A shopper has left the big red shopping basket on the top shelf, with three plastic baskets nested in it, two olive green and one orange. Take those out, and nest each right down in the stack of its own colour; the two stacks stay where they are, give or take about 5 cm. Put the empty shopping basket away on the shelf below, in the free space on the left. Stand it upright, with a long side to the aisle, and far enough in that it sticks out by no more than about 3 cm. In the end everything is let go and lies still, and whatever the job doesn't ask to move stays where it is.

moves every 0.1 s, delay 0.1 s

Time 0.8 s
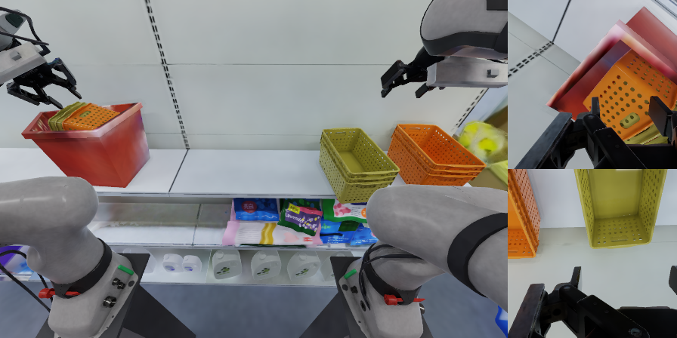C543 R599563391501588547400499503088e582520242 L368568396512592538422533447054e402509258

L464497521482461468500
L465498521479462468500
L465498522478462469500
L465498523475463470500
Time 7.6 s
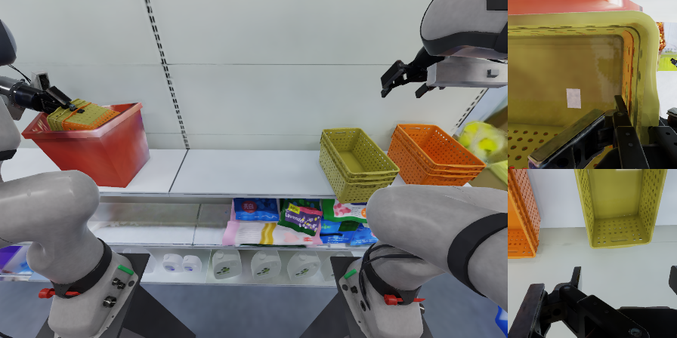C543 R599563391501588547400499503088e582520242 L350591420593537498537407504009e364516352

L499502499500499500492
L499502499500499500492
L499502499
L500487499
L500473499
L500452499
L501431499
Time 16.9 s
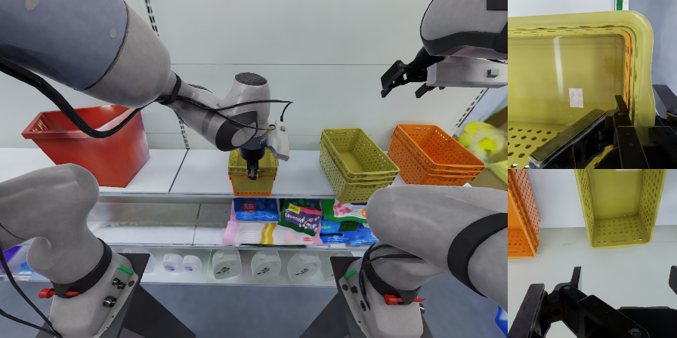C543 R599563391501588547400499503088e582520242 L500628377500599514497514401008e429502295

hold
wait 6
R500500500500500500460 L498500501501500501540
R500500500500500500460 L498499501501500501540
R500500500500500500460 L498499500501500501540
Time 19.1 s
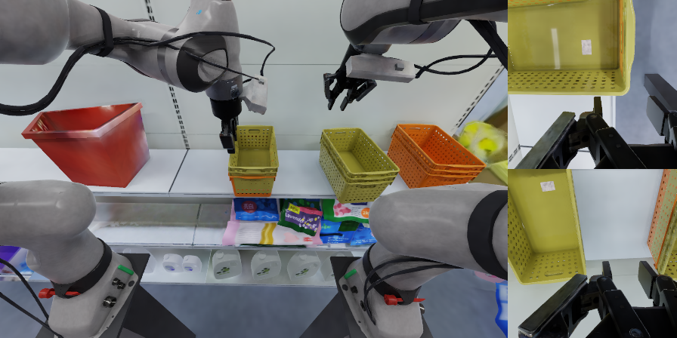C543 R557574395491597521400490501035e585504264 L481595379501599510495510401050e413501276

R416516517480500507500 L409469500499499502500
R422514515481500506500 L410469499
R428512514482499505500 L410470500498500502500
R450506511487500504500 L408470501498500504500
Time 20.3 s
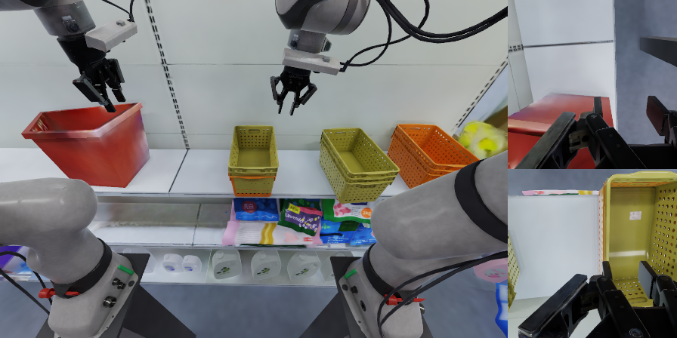C543 R524581402483598495402483503035e580494295 L404566386503600505492506400050e406506263

R499500499 L409485511491500504500
L409487512490501503500
L408488513489501503500
L407488513489501503500
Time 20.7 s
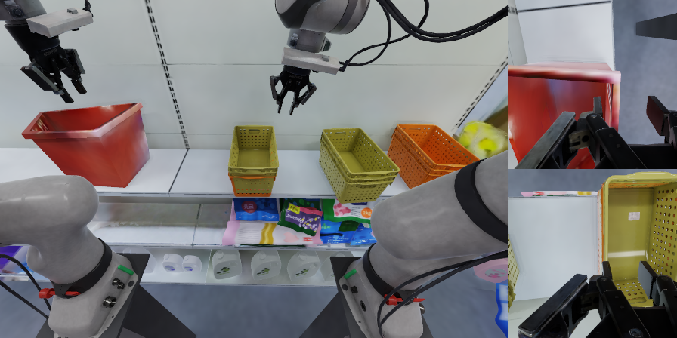C543 R524580401483598495402483504035e580494295 L377561389502600502491502400050e405502271

L407487513489501503500
L414487512489500503500
L421487511489500503500
L446491507491500503500
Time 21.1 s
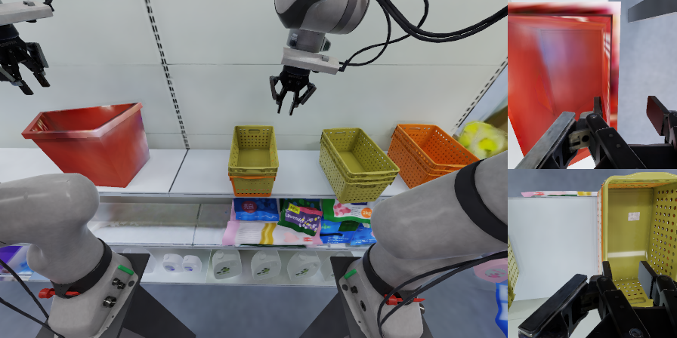C543 R524580401483598495402483504035e580494295 L351558393502600497489497401050e400496285

L469494504492500503500
L486497500494500503500
L494497496495500503500
L495497493495500503500
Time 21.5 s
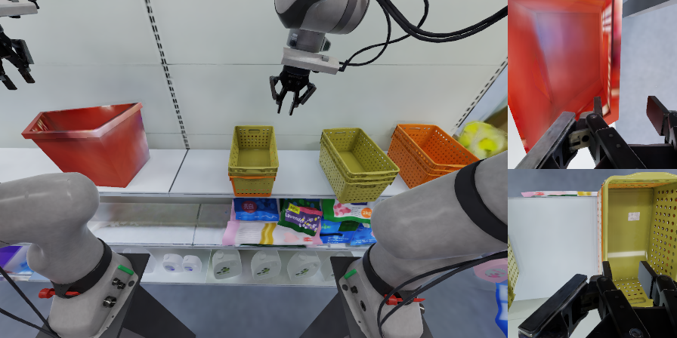C543 R524580401483598495402483504034e580494295 L342557396502600494489494401050e396494294

L496498493495500503500
L497498495496500503500
L498500498498500502500
hold
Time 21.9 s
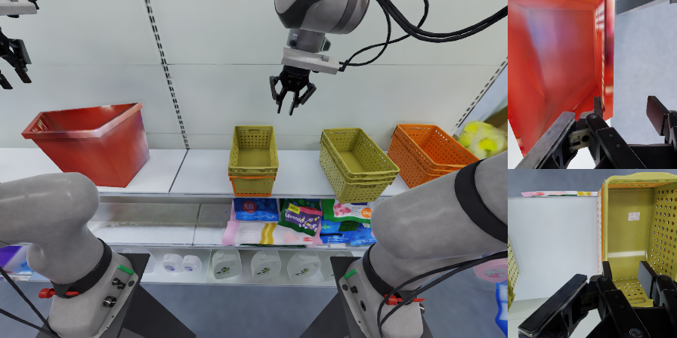C543 R524580401483598495402483504034e580494295 L341556394500600491488491401050e396494294

L498502500
L498501500
hold
hold
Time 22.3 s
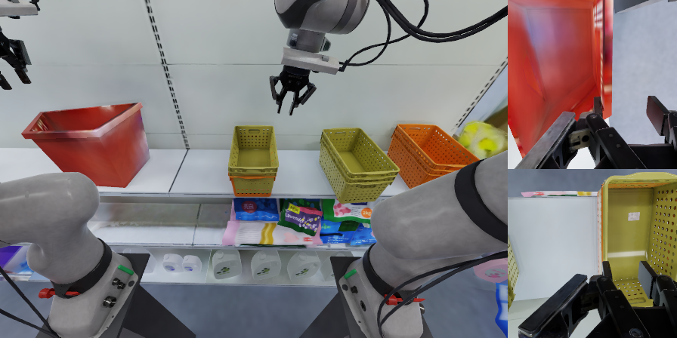C543 R524580401483598495402483504034e580494295 L341556394499599490489490401050e396494295

hold
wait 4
R499513503 L501514499501499500500
R498527506 L501528497503499499500
R496550513 L501553494506499499500
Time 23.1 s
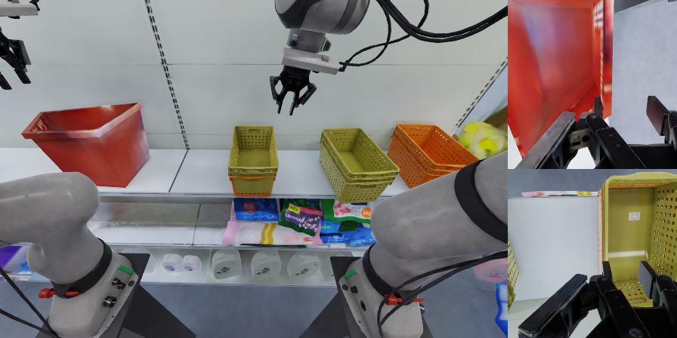C543 R524581401483598495402483504034e580494295 L340557394499599490489490401050e396494295

R493570519 L501573490509500499500
R491579520499498500500 L504580487510500498500
R490581520498497501500 L507577483511500498500
R490568516498497501500 L510563484510501498500
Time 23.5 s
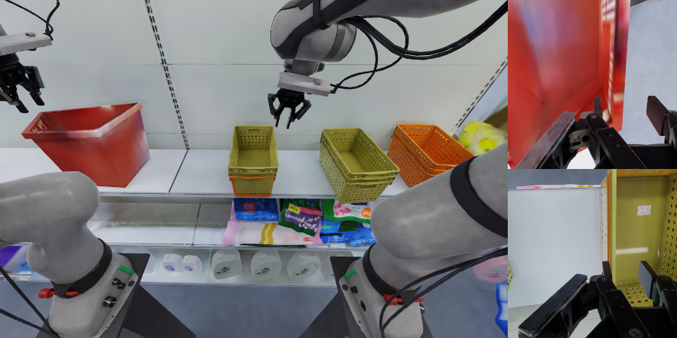C543 R523597405483598496402483505034e578494302 L338576394498600494491493401050e397495294

R490556512499497501500 L510551487509501498500
R490545508 L510543491507502498500
R490539505500497501500 L509540494506502498500
R490537502500497501500 L508538496505502498500
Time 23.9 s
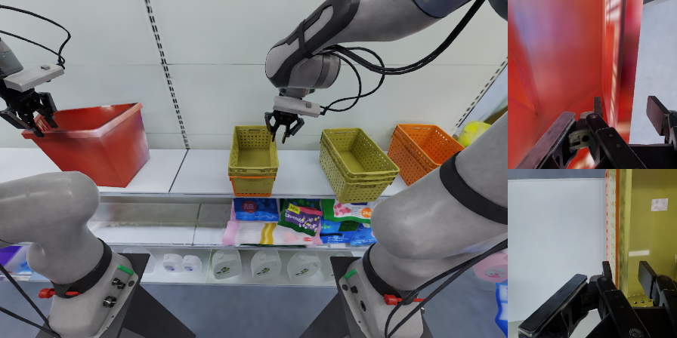C543 R522613408483598495402483505034e575495314 L339593392498600498491498400050e397495292

R490537501500497501500 L507537498505502498500
R492529500500497501500 L505527499504501497500
R493521500500497501500 L503517499503501497500
R494513500500497501500 L503509500503501497500
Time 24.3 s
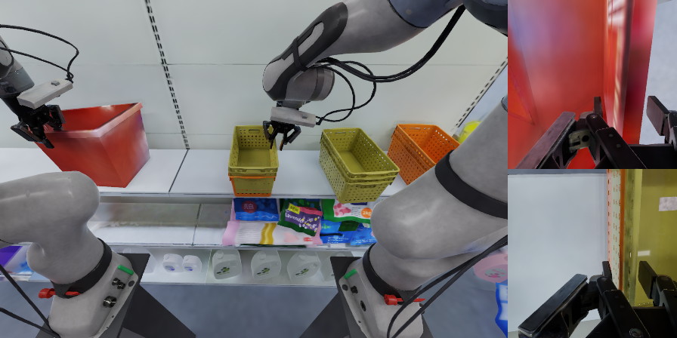C543 R520621408483598495402483505034e574496318 L340602391498600499491499400050e397495292

R494508500501497501500 L503504501504501498500
R494506500501497501500 L503503501504501498500
R494507500501497501500 L503503501504501498500
R495507499 L504503500503501497500
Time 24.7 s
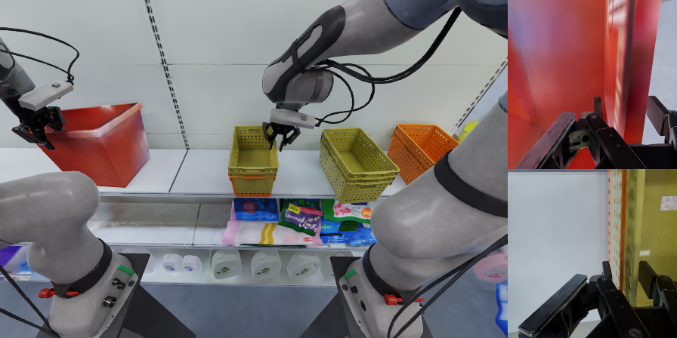C543 R520622408483598495402483505034e574496320 L340603391498600500491500400050e396495293

R496506499 L505502500502501498500
R498504499 L505500500
R499502500 L504499500
L504498501
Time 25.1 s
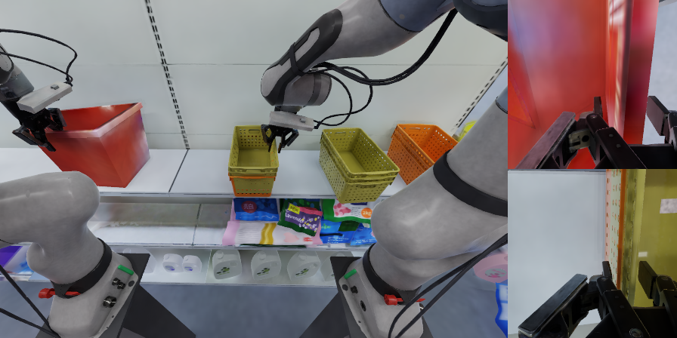C543 R519624408482598495402482503034e573496321 L340604391500600502490502401050e396495293

L503497500
R501498501 L502497500
R501498501 L501498499
R501498501 L501499499
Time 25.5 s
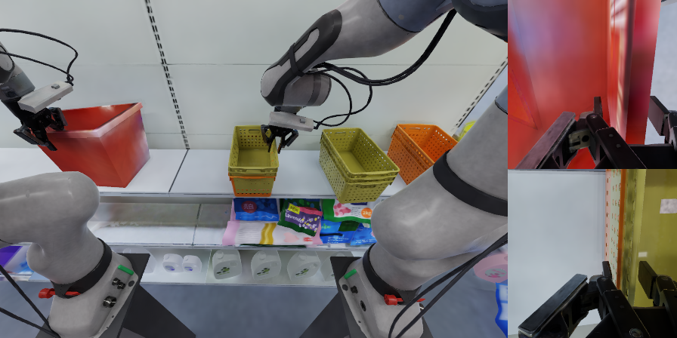C543 R519624408482598495402482503034e573496321 L341604391500600502489502401050e396495292

hold
hold
hold
hold
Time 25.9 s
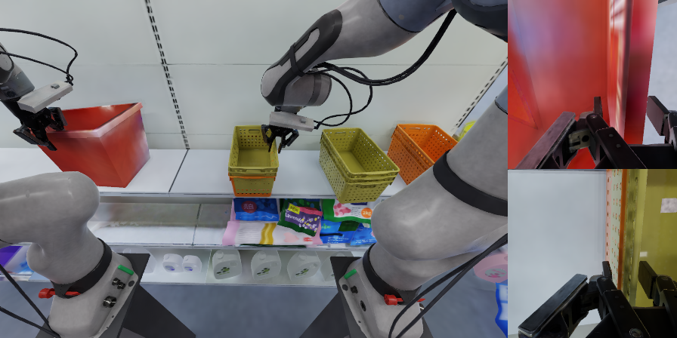C543 R519624408482598495402482503034e573496321 L341603391500600502489502401050e396495292

R500498500500500500466 L500500500500500500460
R500498500500500500466 L500499500500500500460
R500498500500500500468 L500499500500500500460
R500498500500500500485 L500499500500500500467
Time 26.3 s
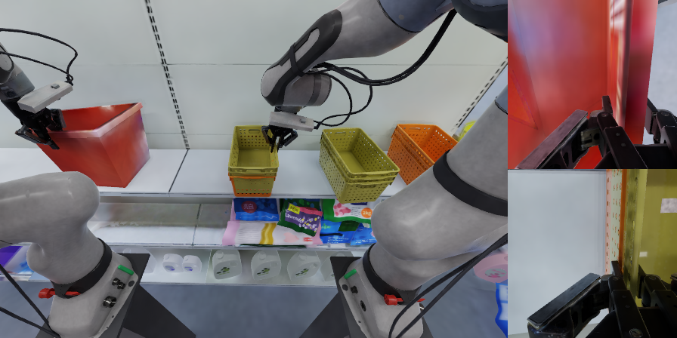C543 R519624408482598495402482503011e573496321 L341603391500600502489503401025e396495292

R501499499499500499495 L500499499500500500484
R502499499499500499495 L500499500500500500485
R502499499499500499495 L500499500500500500485
R502499499 L500499500500500500485
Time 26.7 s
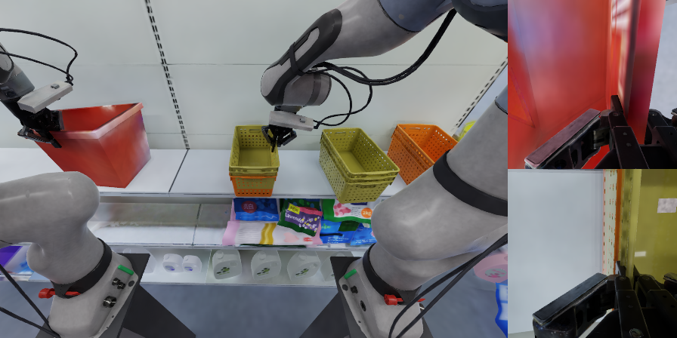C543 R519624408482598495402482503006e573496321 L341603391500600502489502401015e396495292

R502488500
R501477500
R501462501 L499487498
R501449503 L497476496
R502457503 L497476496
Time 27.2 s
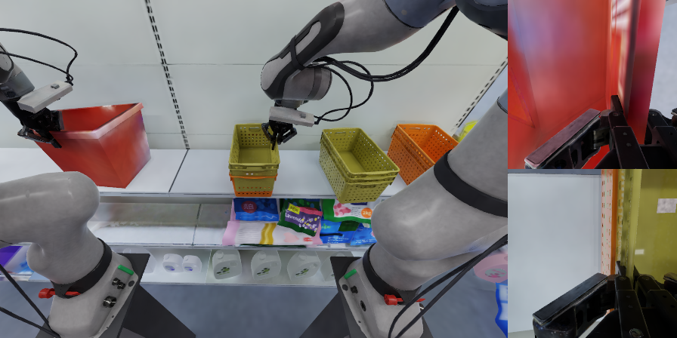C543 R518620408482598493402482503006e574496319 L341603390501600502489502401015e396495291

R503469503 L495478500
R503485501 L494482503
R503494501 L494487504
R503498501 L493489505
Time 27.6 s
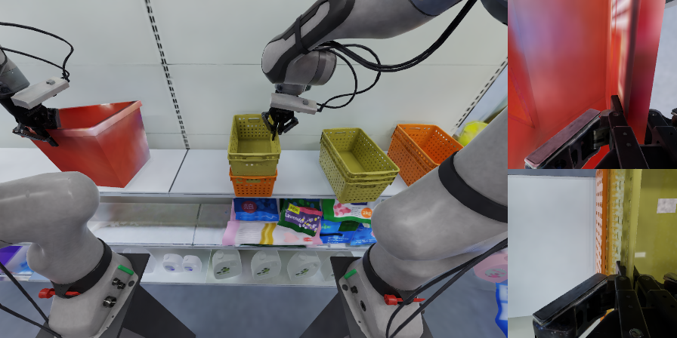C543 R518611409481598493402481501006e575495315 L342600389502600501490501401015e397495289

R503498502 L493489505
R503498502 L494490504
R503498502 L495492503
R502498501 L496496501
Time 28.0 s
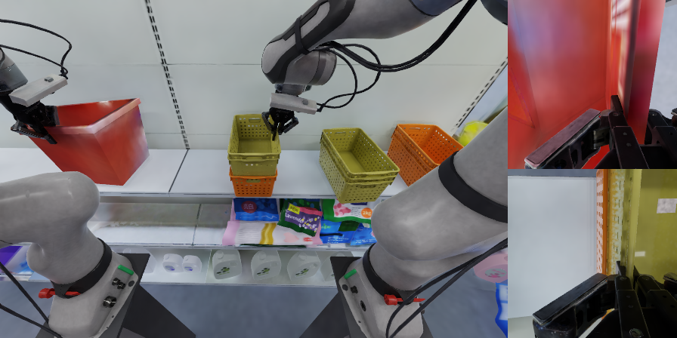C543 R519611409482598493402482503006e575495314 L341598390501600502490503401015e397495289

R501498501 L498499499
R501498501 L499501498
R500498501 L499502498
L499501498
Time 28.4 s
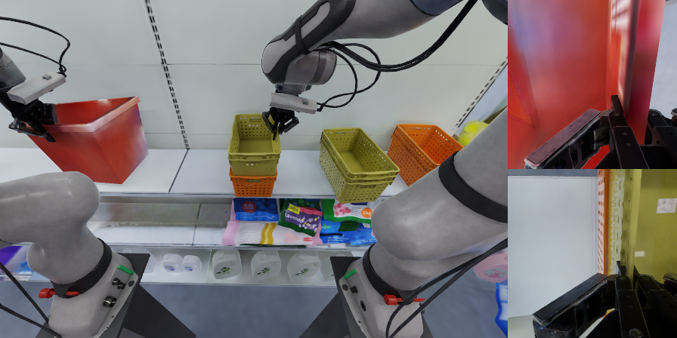C543 R519610409483598494402483503006e575495314 L341597390501600503490503401015e397495289

hold
hold
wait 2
R500487500 L493501488
R500474500 L486500476501499500490
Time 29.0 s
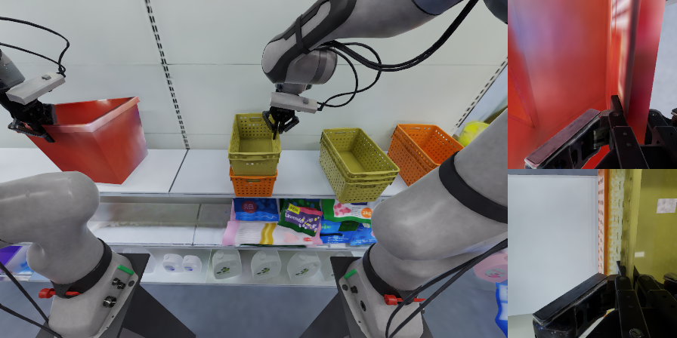C543 R519610409483598494402483503006e575495313 L340597390501600503490503401015e398496288

R500451500 L473499455502499500490
R500433500 L465497438504499500490
R511422500 L460495426505499500490
R522420500 L460494422506498500490
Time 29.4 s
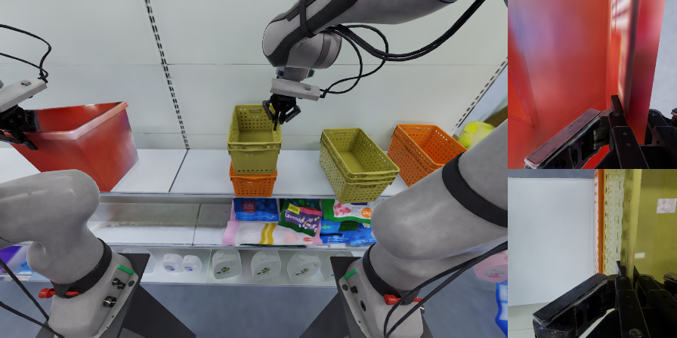C543 R519598409483598494401483503006e576494309 L331597378501600503490503401015e400497284

R546440499500499502495 L462494422506498500490
R564462499500498502495 L462494425506499500490
R578486498499496503495 L462495427506499500490
R584501497499495503495 L461495429506499500490
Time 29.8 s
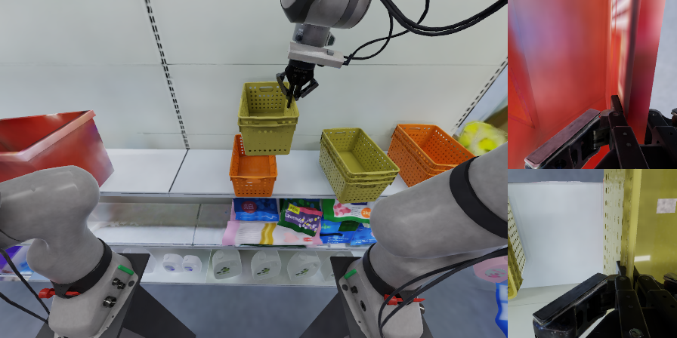C543 R532578409483598496401483504006e579494299 L318596353501600508492508401015e407501273

R585510494499495504495 L459497430505499500490
R583512492499495504495 L458497430505499500490
R581511490499495504495 L458511434505499500490
R580509490500494504495 L458524438504498500490
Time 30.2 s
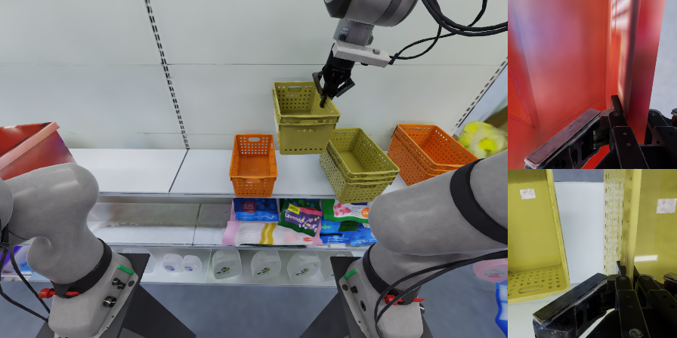C543 R559579409482598494402482502006e582494295 L306596330501599514493514401015e410504269

R579508490500494504495 L466549454504498500490
R579508491500494504495 L471569469502498500490
R578508491500495504495 L480585485500498500490
R578508492500495504495 L488593498499499499490
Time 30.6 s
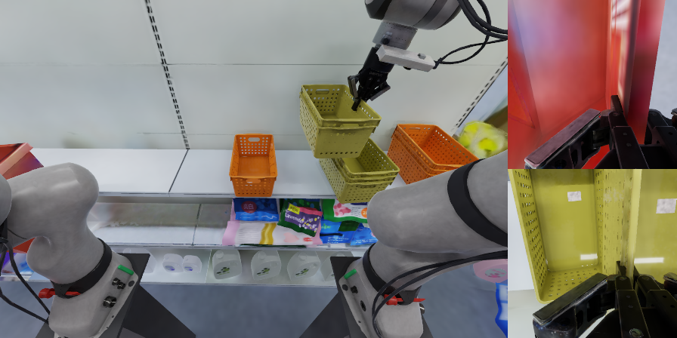C543 R585581407480598494402480499006e585494294 L298608314500598522494522403015e405503269

R572509494500495504495 L493596504499499499490
R566509498499494504495 L494595505500498498490
R543507502498495503495 L493594500
R523506507498495502495 L490593494497497500490e404515523
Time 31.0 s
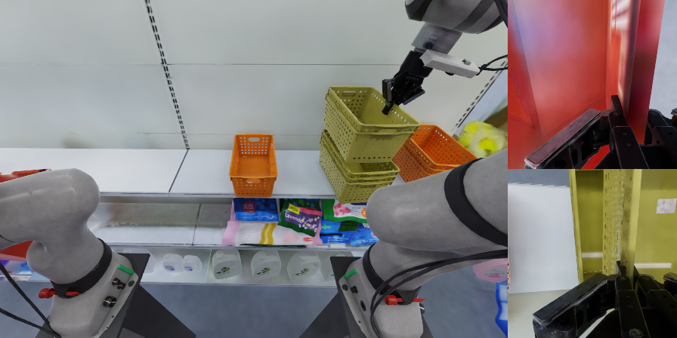C543 R607582403478597495403477497006e587494294 L298635316502596527494527404015e387500276

R507506510498496501495 L487595492497497502490e402534497
R501505509498496501495 L486603493500496503490e397552478
R500505508498496501495 L487616494502496502490e388570468
R500504508498496501495 L491631496504497501490e380588464
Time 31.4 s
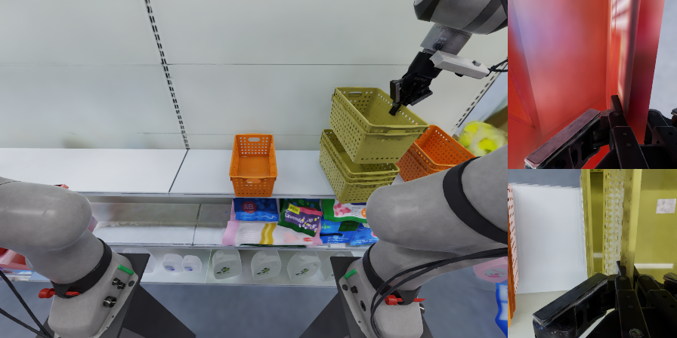C543 R611583403477597495403477497006e588494296 L297651315501597524495524403015e369502281

R499504508498497501495 L495645500506496500490e375605465
R499503507 L497654502506496499490e375620471
R499502504 L504647514504497499490e385620490
L507630525502497499490e402613509
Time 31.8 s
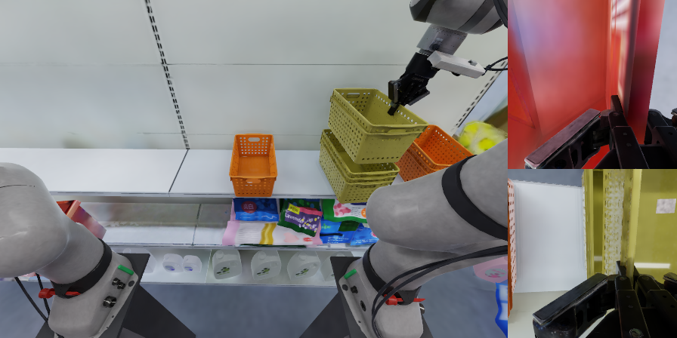C543 R611584405478597492403477494006e588494299 L298677316501596529496529404015e347519274

L507588544
R499498498 L499541557500498504490
R499498498 L491502562499498507490
R497498498 L488481559498497508490
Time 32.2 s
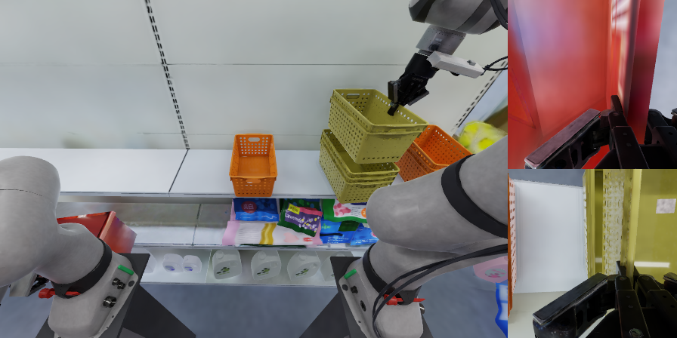C543 R611584406477597491403477494006e588494301 L311711330508594532498532405015e323548280

R497498498 L491474557497497508490
R496498498 L496474558497497508490
R497498498 L502475561498497508490e500485558
R497498498 L503476564499497508490e502488555
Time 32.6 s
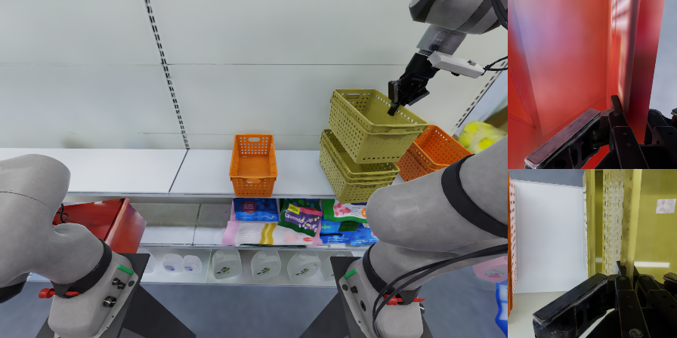C543 R611584406477597491403477494006e588494300 L316712349507595530498531405015e318551297

R497498498 L500479558500498508490
R498499498 L497485549500498508490
R498500498 L488493530500498508490
R499501498 L480499519500497508490e498509511
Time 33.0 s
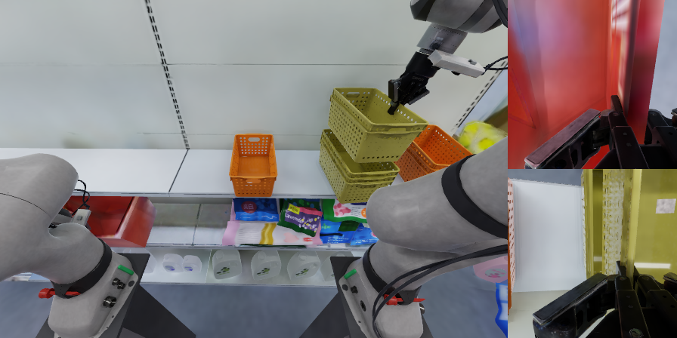C543 R611583406477597492403476494006e588494300 L325710366508595529498530404015e317552312

R499502498 L473503512501496508490e496513500
R499503498 L469506509502497508490
R499502499 L468502508502497508490
L467501508502497507490
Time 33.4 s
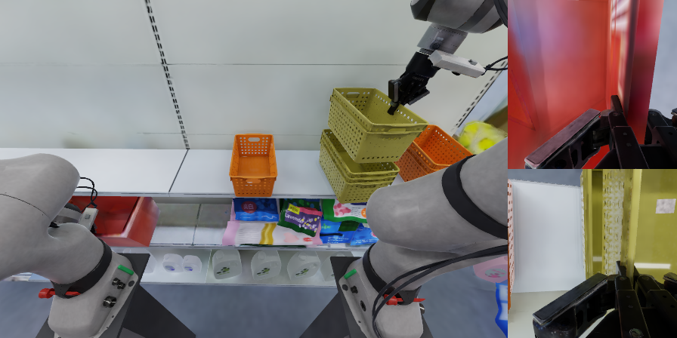C543 R610583405476597492403476494006e588494299 L327713367507596528497528404015e316556315

L465499509502497507490
L465498510502497507490
L465498510502497507490
L465498510502497507490
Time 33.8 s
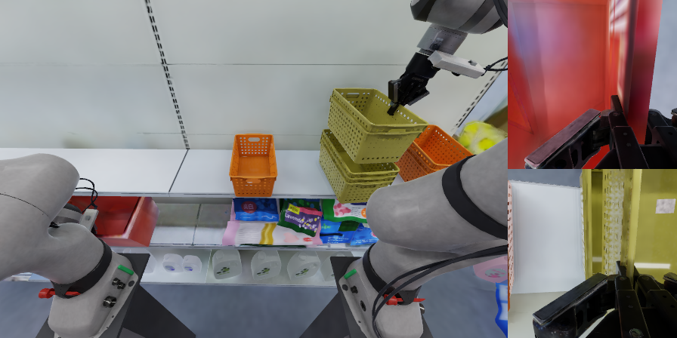C543 R610584405476597492403476494006e588494299 L327714367507596528497529404015e316557315

L469497509501497507490
L476496507501497506490
L480496506501498505490
L481496506501498505490
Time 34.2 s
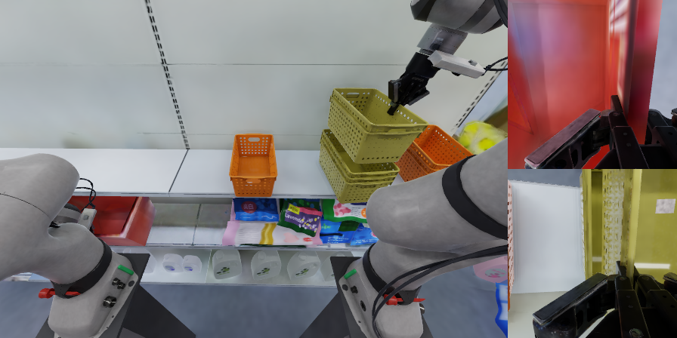C543 R610583405476597492403476494006e588494299 L323714368504596529498529404015e316557315

L486496504501499503490
L490497503
L491497503
L492497503
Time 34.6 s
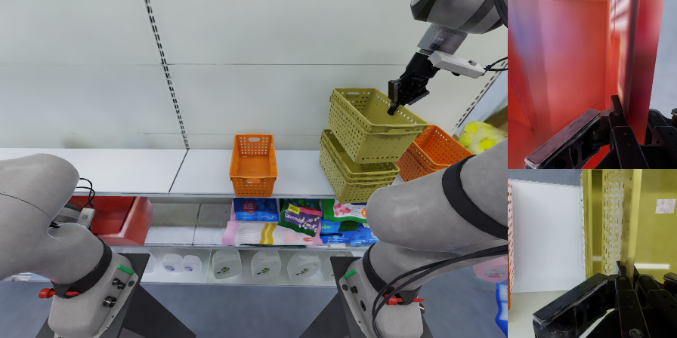C543 R610584405476597492403476494006e588494299 L321714369502596529498529404015e316557315

L493497503
L495497503
L497497503
L499497502
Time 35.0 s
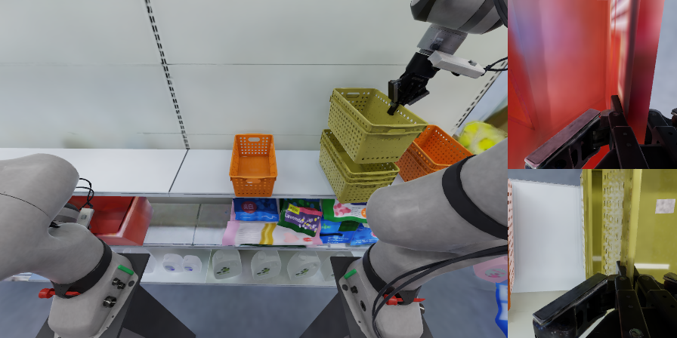C543 R610584405476597492403476494006e588494299 L319714369501596529498530404015e316558314

L499497502
L500497502
L500498502
L500498501
L500498500
hold
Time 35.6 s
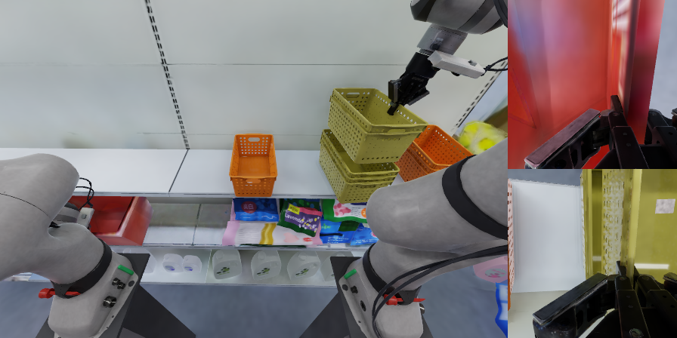C543 R610584405476597492403476494006e588494299 L319714370500595530498530405016e316558314

hold
L501498499
L501498499
L501498499
L501498499
R501512499 L501499500500500500540
R501523498 L501499500500500500540
R501540497 L501500500500500500540
R501552496 L502502497499500500540
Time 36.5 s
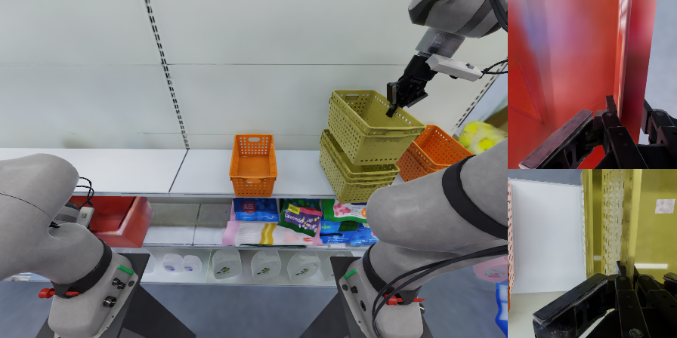C543 R610587405477597493403476495006e588494299 L318713371500595531498531405032e316558314

R502556497 L503504492498500499529
R503556498 L503503491498500499516e499502497
R504546499 L503495496503500499500e497503477
R506537500499497501495 L502486502509500499500
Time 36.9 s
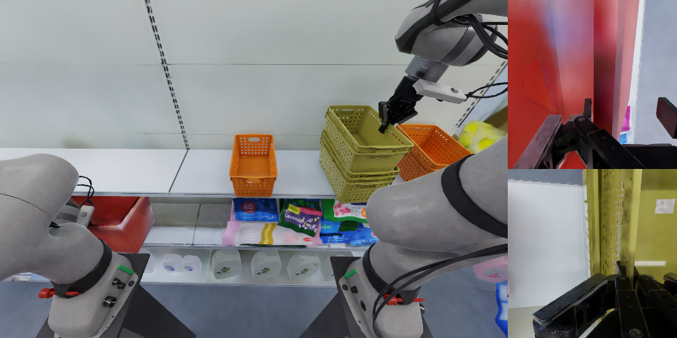C543 R609601404477597493403477497006e588494301 L318712372500595531498531405068e316558313

R506530501499497501495 L503481511515499499500
R507525502500497501495 L505479516518499498500
R506518502500497501495 L507484522520500498500
R506512502500497501495 L510490527520500498500
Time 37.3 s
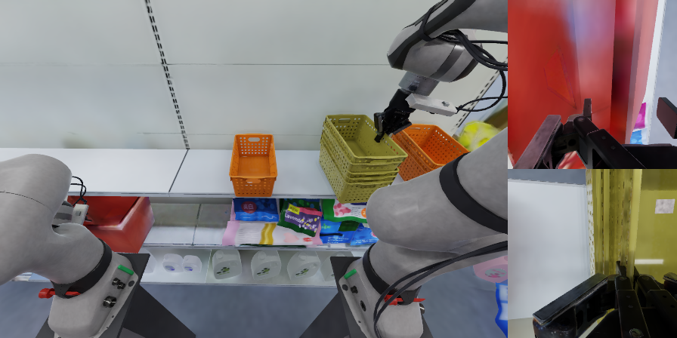C543 R609609403478597493403477497006e589494305 L316706375499590543498543410068e315560300

R505508502500497502495 L512496532519501498500
R505505502500497502495 L514499536519501498500
R505505502500497502495 L513501539519501498500
R505505502 L511502540519501497500
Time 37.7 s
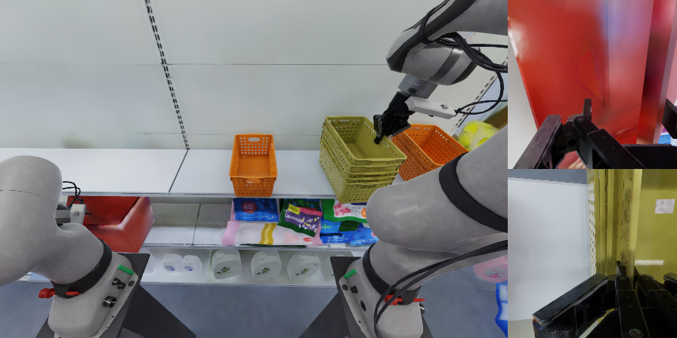C543 R609611403477597493403477496006e589494306 L316703383499581558498558419068e316569285

R504504502 L510503538518501497500
R502502503 L509503535517501497500
R501499504 L510503526512501498500
R501498504 L511503518508502498500
